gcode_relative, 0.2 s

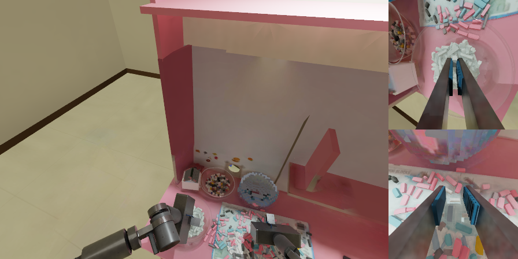R 379 -280 35, 63 -6 -77, -10 -99 -1, 26. L 362 16 87, 28 -29 -92, -91 21 -34, 5. Base. Camera 57 0 840, 75 1 -66, 0 -100 -1

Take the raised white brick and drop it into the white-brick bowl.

T1 G91 G1 X-0.2 Y-1.0 Z-2.8 A-0.2 B0.1 C0.1 S26.5
T2 G91 G1 X0.0 Y0.0 Z0.0 A0.0 B0.0 C0.0 S1.2
